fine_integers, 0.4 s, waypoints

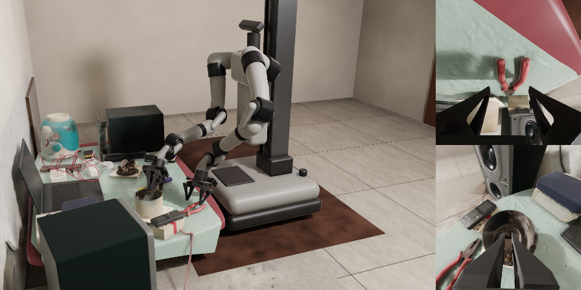R 566 165 124, 47 70 -53, 83 -56 -1, 12. L 385 184 42, 37 21 -91, -49 87 0, 73. Base. Camera 884 1693 873, -35 -87 -34, -93 37 0
56595,16476,12353,-21317,-11260,-11670,1197,38459,18401,4193,-6944,26274,1510,7262,0,0,0

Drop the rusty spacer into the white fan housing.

56587,16479,12341,-21322,-11261,-11647,2522,37957,18831,2323,-6341,26395,1527,7370,0,0,-6
